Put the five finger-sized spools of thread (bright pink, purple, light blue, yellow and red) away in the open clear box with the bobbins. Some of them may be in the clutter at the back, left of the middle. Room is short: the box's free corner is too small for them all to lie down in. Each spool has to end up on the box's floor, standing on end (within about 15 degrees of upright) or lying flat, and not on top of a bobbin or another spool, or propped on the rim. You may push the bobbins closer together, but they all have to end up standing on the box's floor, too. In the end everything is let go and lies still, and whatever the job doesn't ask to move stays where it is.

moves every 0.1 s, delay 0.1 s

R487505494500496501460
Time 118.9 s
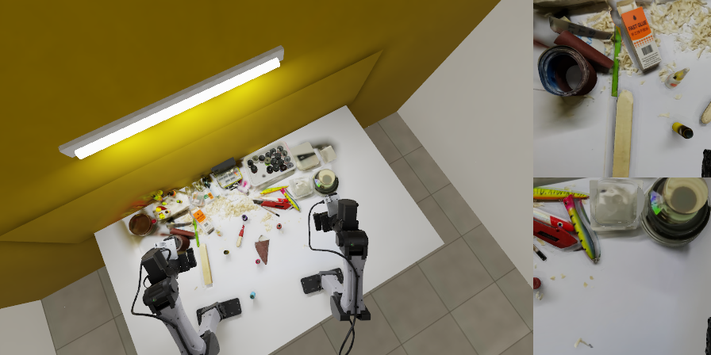C575 R560752286488588547596499527094 L418756247492590543596496526094

R474510489501492501460
R462513484502489502476
R472504489505493502500
R473501491506495503500
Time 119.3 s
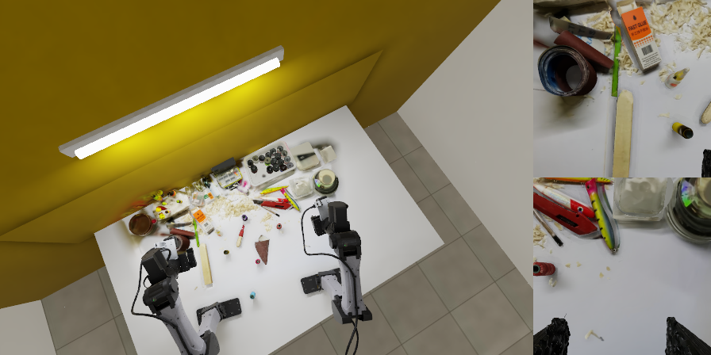C575 R552758281482589542593501537052 L418756247492590543596496526094

R471503492506494503500
R462509488505491503500
R473504493505495503500
R475503494506496503500
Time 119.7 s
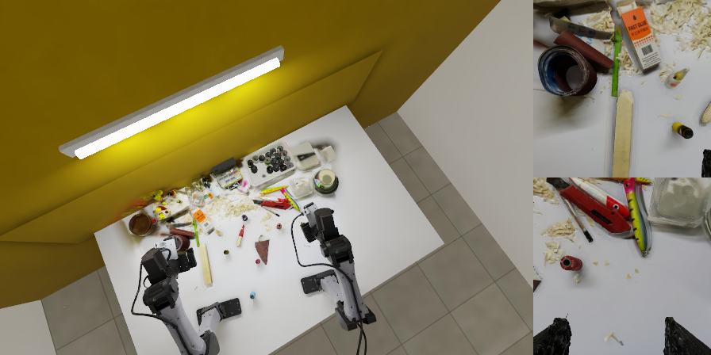C575 R541761276475588540588503547052 L418756247492590543596496526094

R472503494507495503500
R464507489506492503500
R474503494506495503500
R474502496506497504500
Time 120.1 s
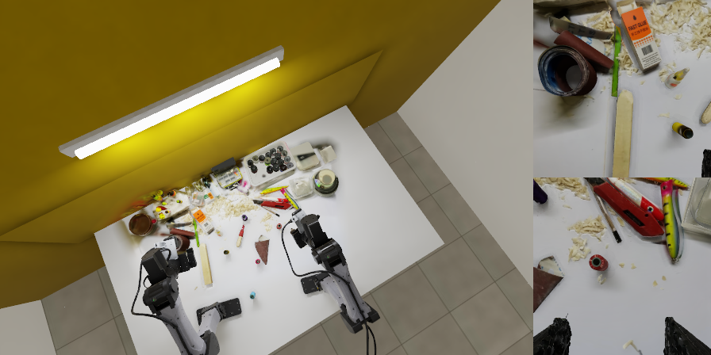C575 R531765272470587538582504556052 L418756247492590543596496526094

R471504495506496504500
R463506489506493505500
R473502494506496504500
R473501496506496505500
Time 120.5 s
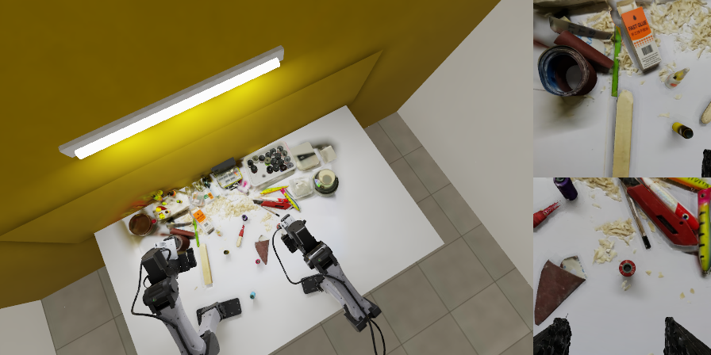C575 R521770267465587536577505564052 L418756247492590543596496526094

R470502496507495505500
R462506491506493505500
R471503495506495505500
R470503497506496505500
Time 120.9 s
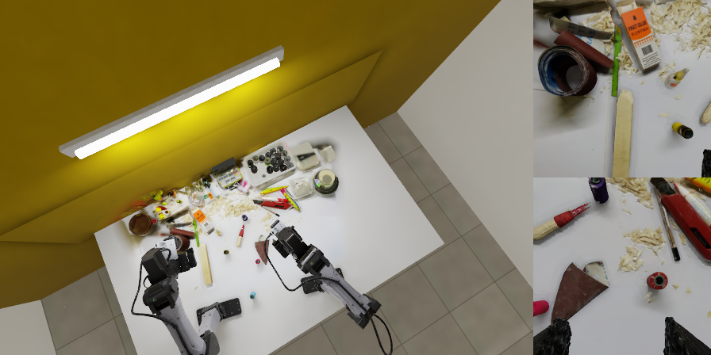C575 R512773263460585534570505572052 L418756247492590543596496526094

R467506496505495505500
R459510491505492505500
R468507496504495504500
R468506497504495504500
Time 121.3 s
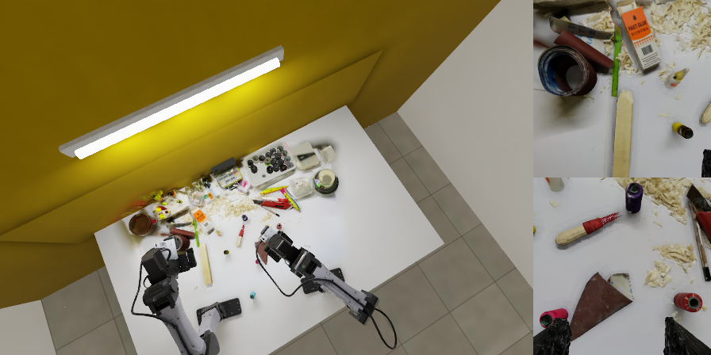C575 R502777258454583531562505578052 L418756247492590543596496526094

R465505496505495505500
R458510491504492505500
R467508494504494504500
R466506495504495505500
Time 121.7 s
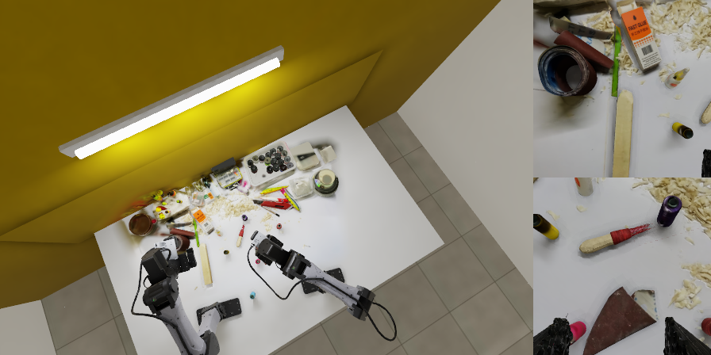C575 R493781255450582527555505584052 L418756247492590543596496526094

R463505493504494506500
R457509489504491506500
R467508493504494505500
R466507493504493505500
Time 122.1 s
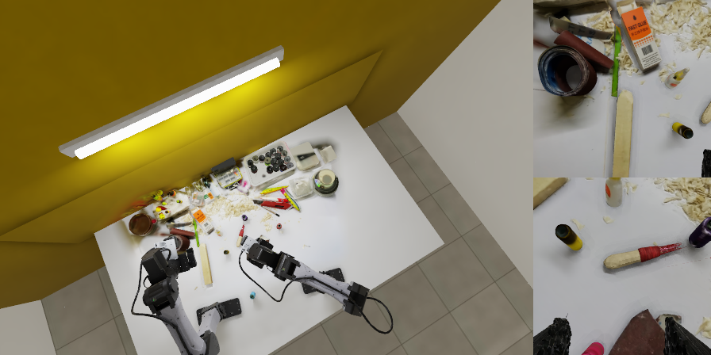C575 R483785251446581524547505588052 L418756247492590543596496526094

R462506491504492506500
R455510488504490506500
R454514489504490507500
R456512492504491508500
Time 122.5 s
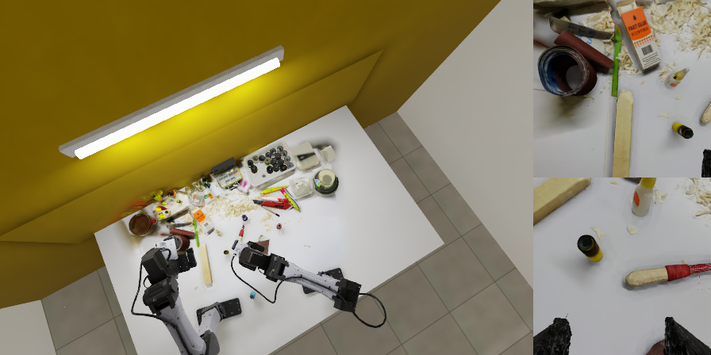C575 R473791247444580521540504592052 L418756247492590543596496526094

R462509495504493508500
R469510498504495507500
R476510499504497507500
R480511500504498506500
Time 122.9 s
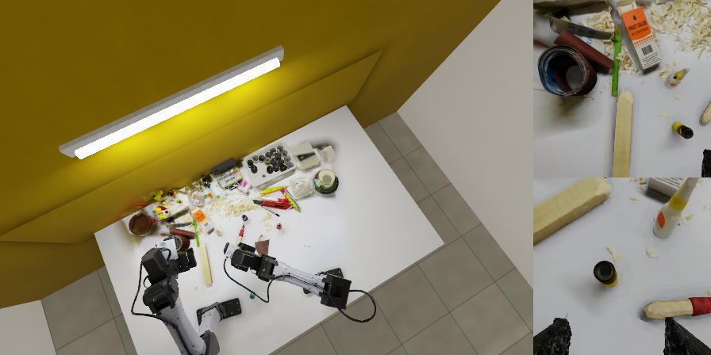C575 R465796246440578520535503594052 L418756247492590543596496526094

R483510500503499505500
R484507500503499505500
R487504501503499504500
R489504501503499504500
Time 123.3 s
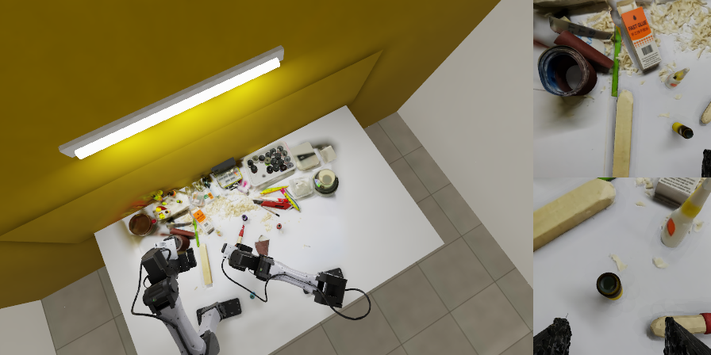C575 R461800246438576520534503594052 L418756247492590543596496526094

R490505501503500503500
R490507501502500503500
R490508501502500502500
R492505501502500502500
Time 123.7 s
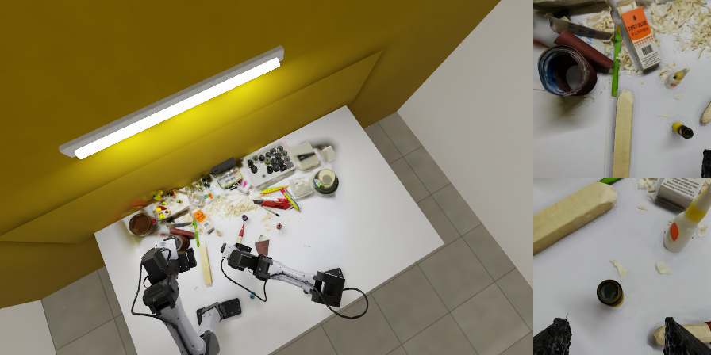C575 R460802246437575520534503594052 L418756247492590543596496526094

R493502501502500502500
R494500501502500502500
R495500500502500502500
R495501500502500502500
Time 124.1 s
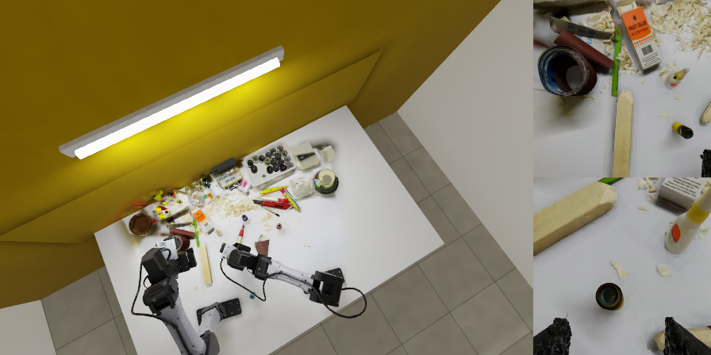C575 R459803247437575520534503594052 L418756247492590543596496526094

R495501500502500502500
R496501500
R496501500
R496501500
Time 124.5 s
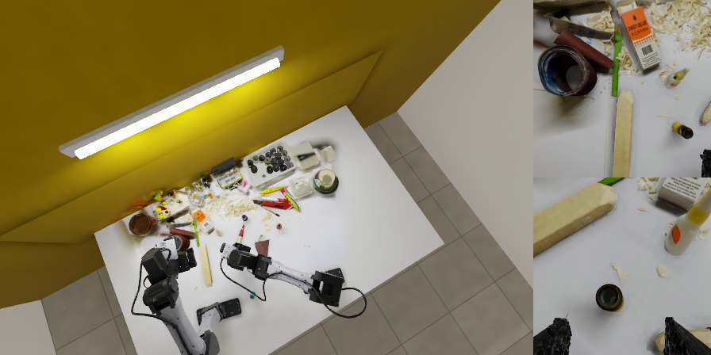C575 R459803247437575520534503594052 L418756247492590543596496526094

R495500500
R495500500
R496500500
R497501501
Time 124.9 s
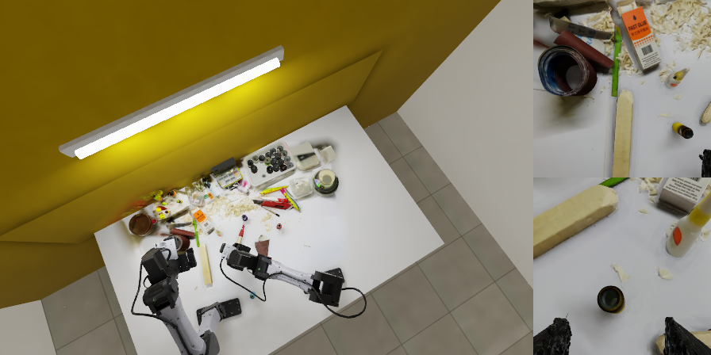C575 R459803246436574520533503594052 L418756247492590543596496526094

R497501501
R498501501
R498501501
R498501501
R498501501
R498501501
R498501501
hold
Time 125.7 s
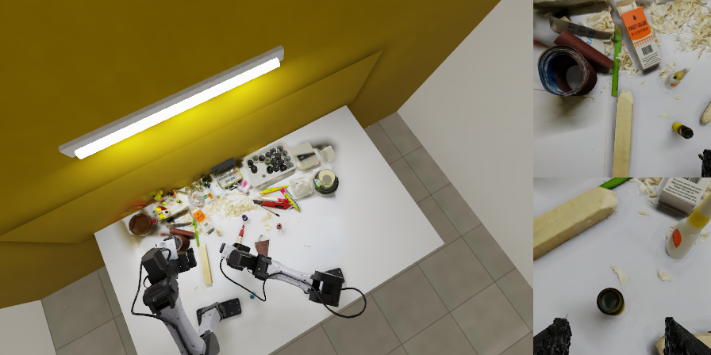C575 R458803247436574520534503594052 L418756247492590543596496526094

hold
hold
hold
hold
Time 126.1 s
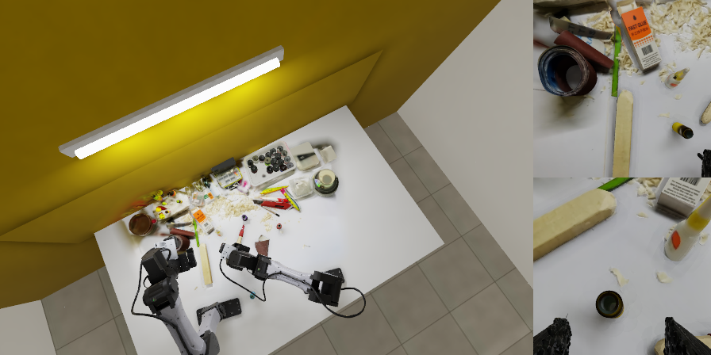C575 R458803247436574521534502594052 L418756247492590543596496526094

R495509500501500500500
R491517500501501501500
R492517500
R492515501
R490508503501502503500
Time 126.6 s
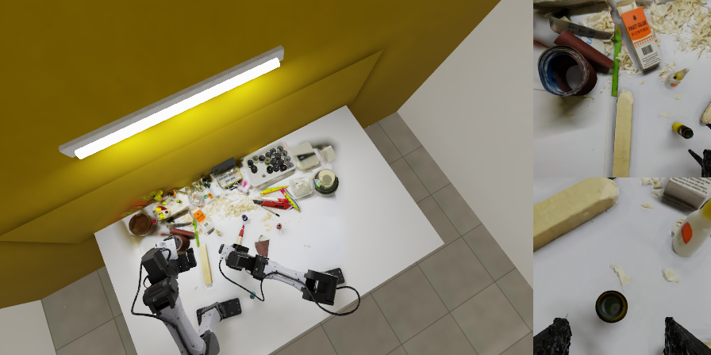C575 R457809246437575522533501594052 L418756247492590543596496526094

R489507503501502504500
R491508502501502503500
R493507502501502503500
R493505502500502503500
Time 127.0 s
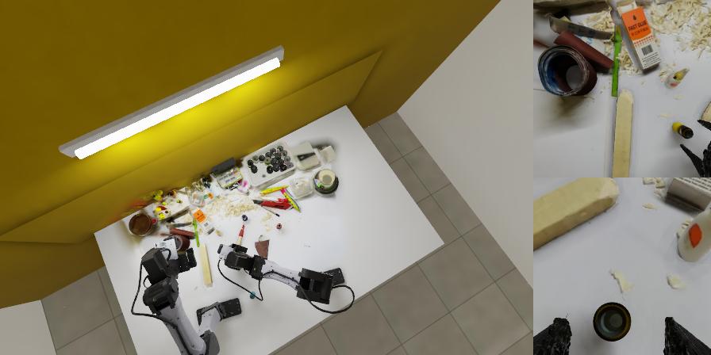C575 R454812247436573523534500594052 L418756247492590543596496526094

R493504502500502503500
R495503502500502502500
R495503502500503502500
R496504501500503502500
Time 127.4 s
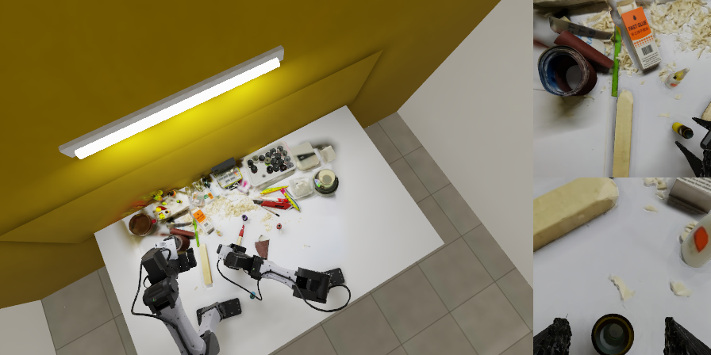C575 R453814247435572524534499594052 L418756247492590543596496526094

R497503501499502502500
R498502501
R498499502
R499499502
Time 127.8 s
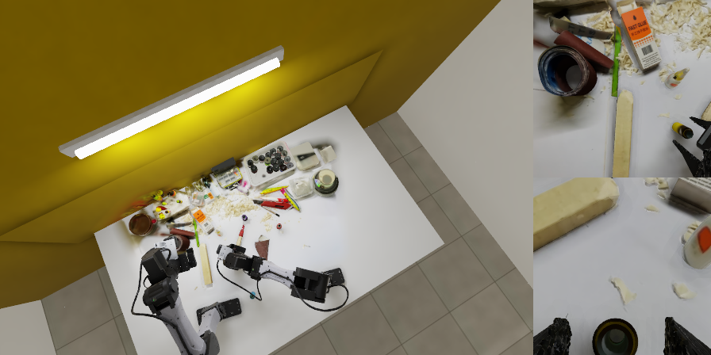C575 R452816247435572525534498594052 L418756247492590543596496526094

hold
hold
R500500501498502501462
R500500501498502501462
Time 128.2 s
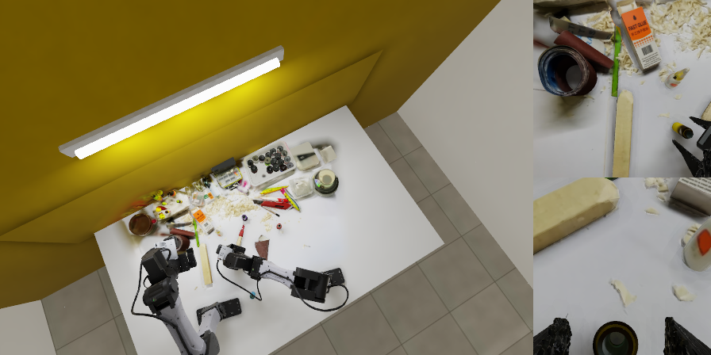C575 R452815247434571525534498594042 L418756247492590543596496526094

R500500501498502500481
R500500501499502500493
R500500501499501500493
R500500501499501500493
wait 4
R500487502499505500490
R501474503499509500490
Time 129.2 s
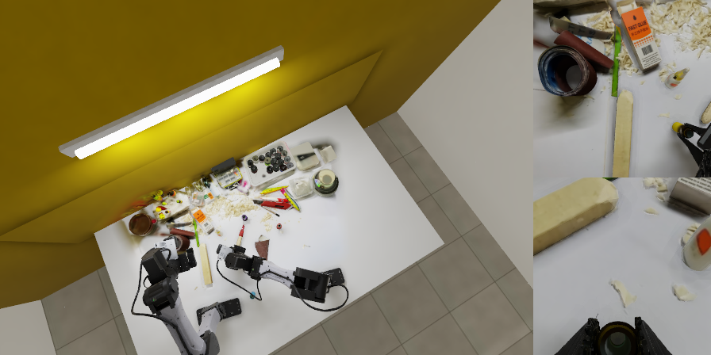C575 R452815247434571525535499593021 L418756247492590543596496526094

R503458509500513500490
R505443514501514501490
R510433526501515503490
R516431535502515503490
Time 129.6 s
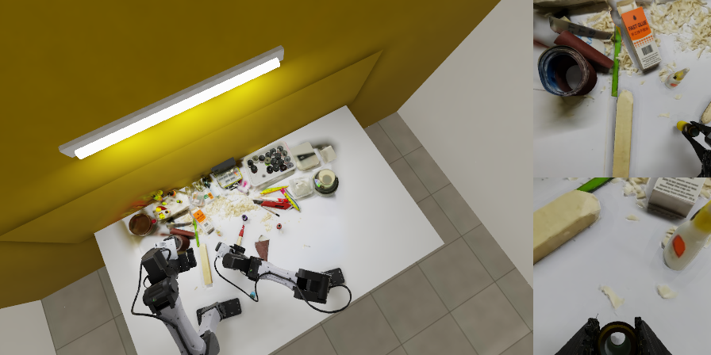C575 R452809249438572531545499589021 L418756247492590543596496526094

R522447541501514501490
R527462547501514499490
R528474544501512498490
R526477541501510499490
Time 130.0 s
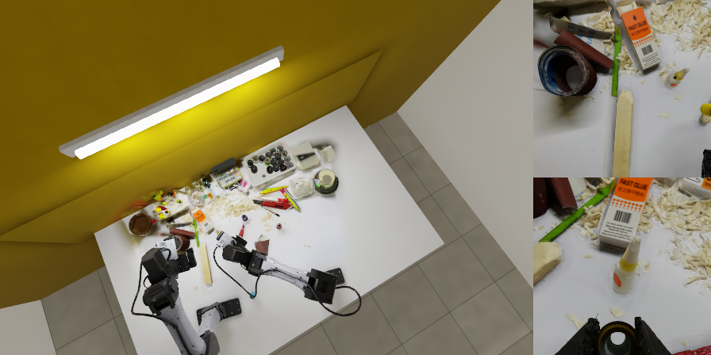C575 R456796261442571540557500582021 L418756247492590543596496526094

R523474541501509501490
R522472543502509503490
R515472531502505503490
R514474530502504503490
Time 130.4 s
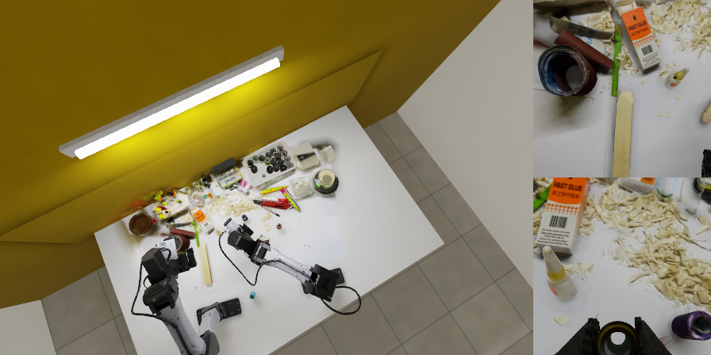C575 R463796275449572546567499575021 L418756247492590543596496526094

R513473531502504503490
R516473539502505503490
R513477529502503502490
R512482528501503501490
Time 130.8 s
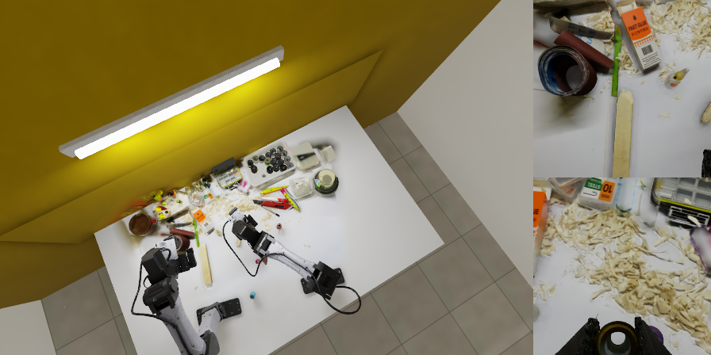C575 R468792286452571552573499569021 L418756247492590543596496526094

R513486529501502500490
R515486537501504501490
R513489531500503500490
R512490530500503500490
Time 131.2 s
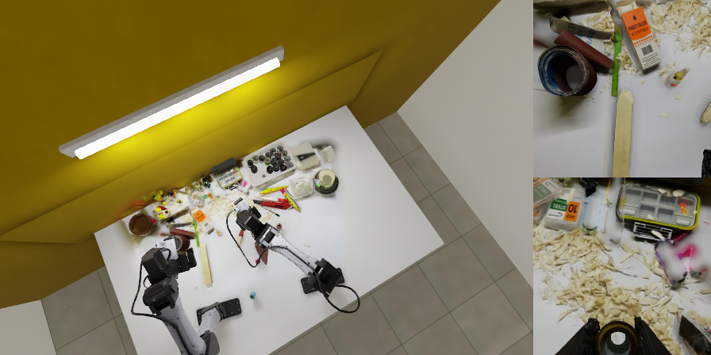C575 R473790296455569556577499563021 L418756247492590543596496526094

R512489530500502500490
R515488537500504500490
R514489530500503500490
R513490529500503500490
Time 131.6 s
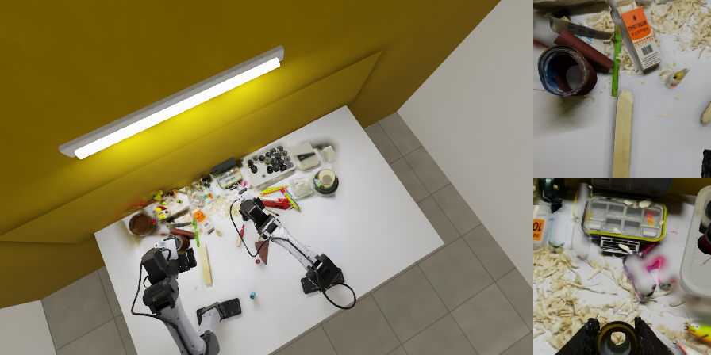C575 R477789307459569559582499558021 L418756247492590543596496526094

R513491530499503499490
R516489538500504500490
R514490530500503500490
R515491528500503499490
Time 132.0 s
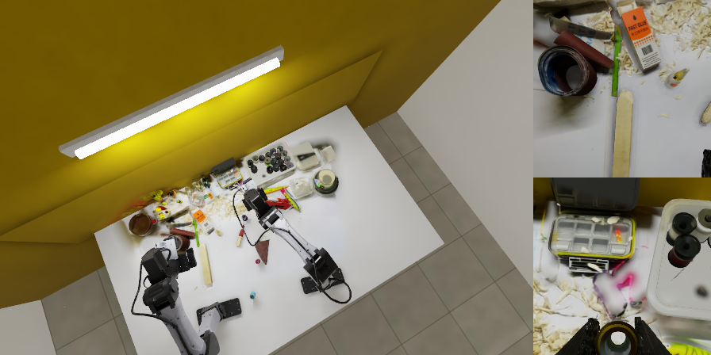C575 R481787317463569562586500552021 L418756247492590543596496526094

R513491529499503499490
R515490537500504500490
R515491529499503500490
R517493529499503499490
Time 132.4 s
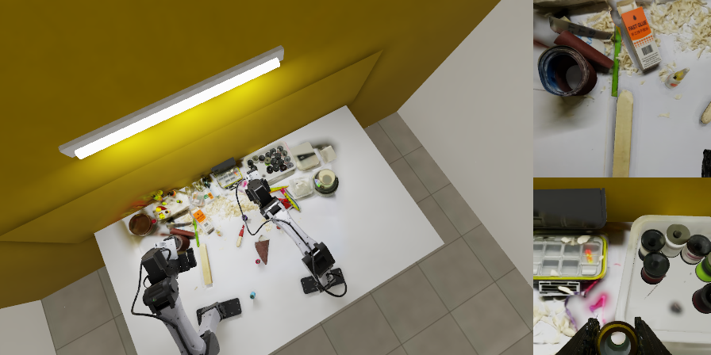C575 R485786328467568565589500546021 L418756247492590543596496526094

R515492530499503499490
R516491537499505500490
R518497538499505499490
R517503534498504499490
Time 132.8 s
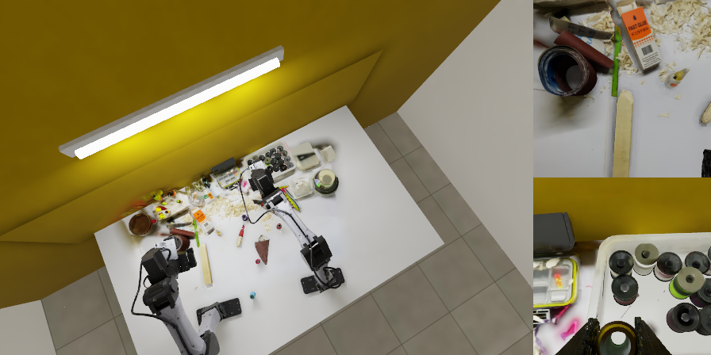C575 R489785339471568568592500540021 L418756247492590543596496526094

R513506525498502499504
R508509517
R504509511498499499490
R501507509
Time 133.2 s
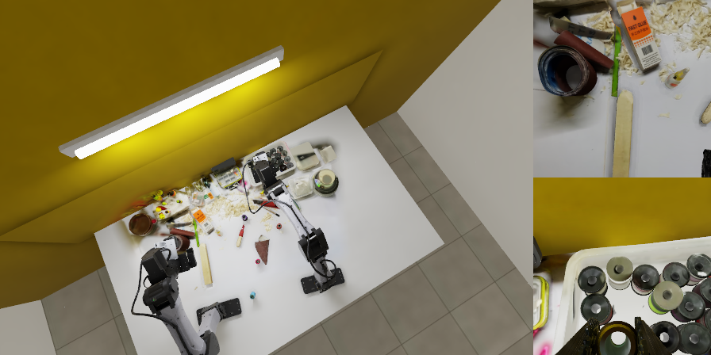C575 R493789347475569568594499535021 L418756247492590543596496526094

R500504509
R501502509
R501497509500497501504
R501495509501497501490
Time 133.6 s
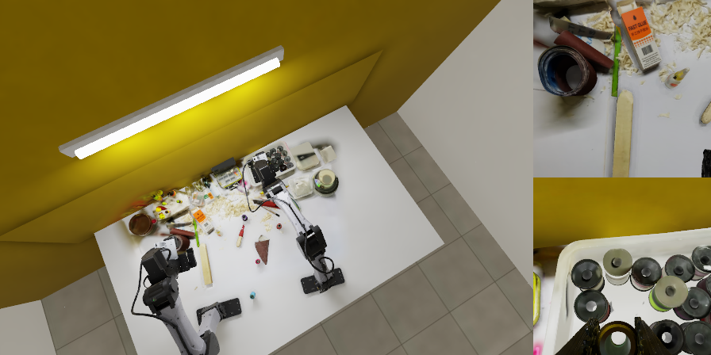C575 R493794348476571566594499535021 L418756247492590543596496526094

R500495509501497502493
R500498507501497501493
R499499508501497501493
R499497507502497501490
